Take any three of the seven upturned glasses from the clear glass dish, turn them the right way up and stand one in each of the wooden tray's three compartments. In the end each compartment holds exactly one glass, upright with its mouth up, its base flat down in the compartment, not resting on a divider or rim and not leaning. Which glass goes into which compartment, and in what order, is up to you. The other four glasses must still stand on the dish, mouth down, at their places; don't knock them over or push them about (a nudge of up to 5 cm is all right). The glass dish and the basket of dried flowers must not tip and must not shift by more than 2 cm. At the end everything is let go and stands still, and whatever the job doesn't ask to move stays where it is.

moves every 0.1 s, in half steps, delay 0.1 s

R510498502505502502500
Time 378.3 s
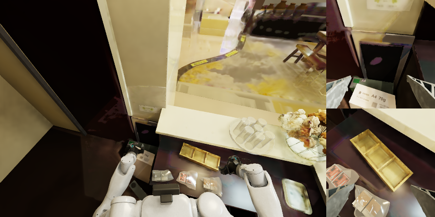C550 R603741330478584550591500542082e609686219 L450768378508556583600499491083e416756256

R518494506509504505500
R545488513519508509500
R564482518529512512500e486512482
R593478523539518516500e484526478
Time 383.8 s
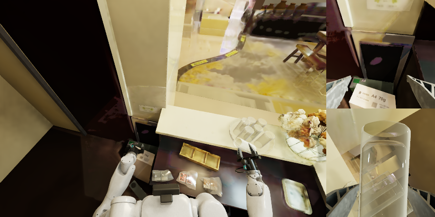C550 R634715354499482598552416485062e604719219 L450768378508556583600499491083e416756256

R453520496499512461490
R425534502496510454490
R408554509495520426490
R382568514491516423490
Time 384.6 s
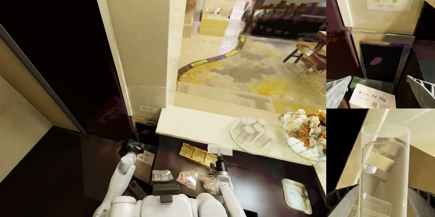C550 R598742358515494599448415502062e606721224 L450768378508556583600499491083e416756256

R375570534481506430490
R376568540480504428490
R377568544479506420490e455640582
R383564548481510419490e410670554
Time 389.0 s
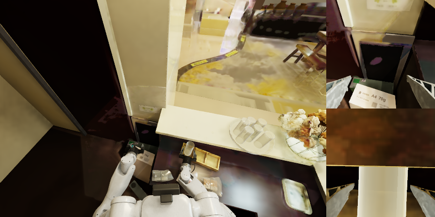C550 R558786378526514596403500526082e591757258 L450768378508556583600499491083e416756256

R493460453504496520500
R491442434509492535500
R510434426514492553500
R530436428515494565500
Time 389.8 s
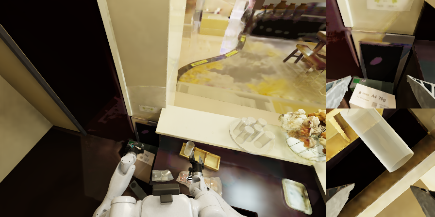C550 R569764359512511599432428516082e610733240 L450768378508556583600499491083e416756256

R661412470528516612500e426454336
R695396467532524626500e400474338
R715384464535530628500e400484367
R719378463539532627500e408498402
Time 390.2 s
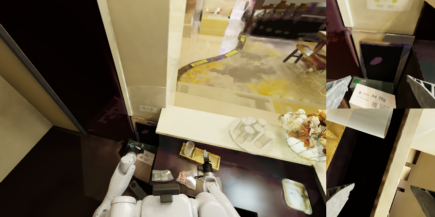C550 R586756357509510599483402511082e605725224 L450768378508556583600499491083e416756256

R718382465539530621500e425512436
R708390468537528612500e446522466
R698402474535526602500e469532494
R685416480532522595500
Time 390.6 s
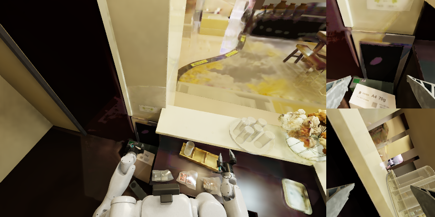C550 R619740353520504598553416492082e595727214 L450768378508556583600499491083e416756256

R673436487529520583500
R663450494528520571500
R648468500523518560500
R639476504523516553500
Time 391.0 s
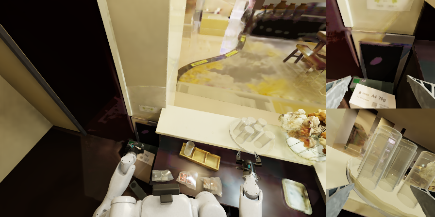C550 R656729350534501594590469468082e597734221 L450768378508556583600499491083e416756256

R615484505518512542500
R596488505516510532500
R565492505511508521500
R540494502506506513500
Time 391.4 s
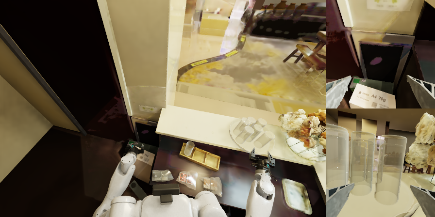C550 R673728351540500592592495460082e601737229 L450768378508556583600499491083e416756256

R518496501502502506500
R509496501
R504498500
hold
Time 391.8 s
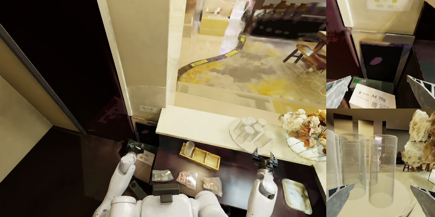C550 R677727351541500591591500459082e602738232 L450768378508556583600499491083e416756256

hold
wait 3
R506502513500500500489
R511504526500500500489
R521506554500500500494
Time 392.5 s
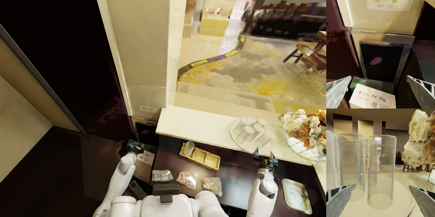C550 R678727352541500591591500459075e604737234 L450768378508556583600499491083e416756256

R530506576
R529500577
R526494565
R519494544
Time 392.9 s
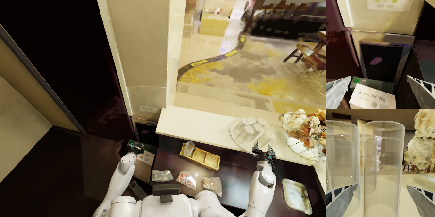C550 R683729365541500591591500459072e610736244 L450768378508556583600499491083e416756256

R513496529
R506500515500500500460
R502500506500500500460
R500500500500500500460
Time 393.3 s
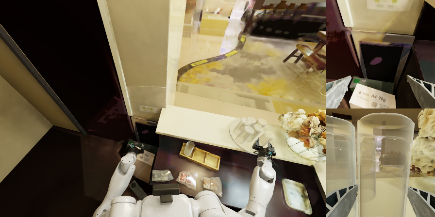C550 R686728370541500591591500459062e613734249 L450768378508556583600499491083e416756256

R500500500500500500460
R498502501500500500460
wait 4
R498486496
R497472493
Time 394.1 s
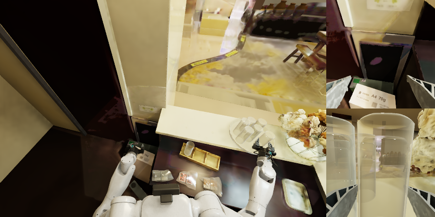C550 R686728370541500591591500459063e613734249 L450768378508556583600499491083e416756256

R487444480506496489490
R478422470509492481490
R464428461505490465490
R453440457500492450490
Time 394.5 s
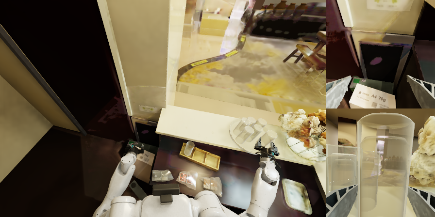C550 R682718366537493593592491462063e612733244 L450768378508556583600499491083e416756256

R427472457488494431490
R409492456481496415490
R396516464476498408490
R396530471474502404490
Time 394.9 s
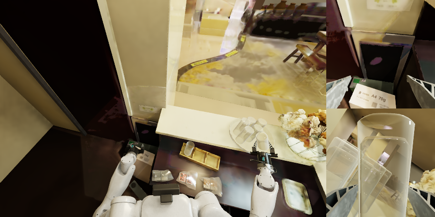C550 R664713357526484595568433470062e606731231 L450768378508556583600499491083e416756256

R387542481474502404490
R385550486477502405490
R381560492479502405490
R381568497479504405490e490466465
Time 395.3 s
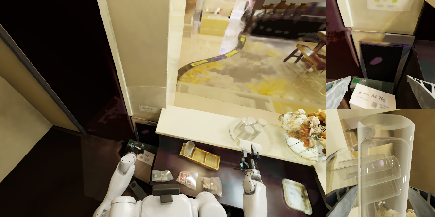C550 R641723355518486597502401485062e602727221 L450768378508556583600499491083e416756256

R380576504480504413490e504462479
R379580508481500415490
R379582513482498418490
R383584515484500422490
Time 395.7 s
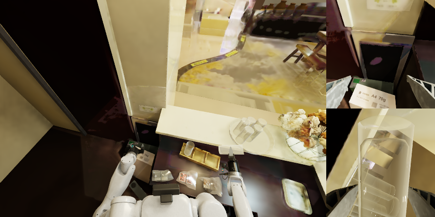C550 R618739356513490599440420500062e604721220 L450768378508556583600499491083e416756256

R384586519483498425490
R384586524484496426490e569482590
R388578528487494429490e558504601
R393574530488490436490
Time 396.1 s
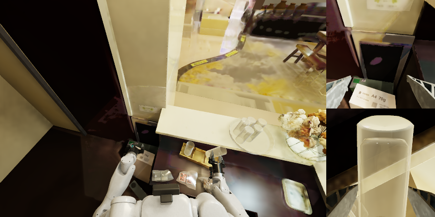C550 R599756359511496599409459508063e612720230 L450768378508556583600499491083e416756256

R419556528491494449490
R437542527495496459490
R461522521499498472490
R478512514500500485490
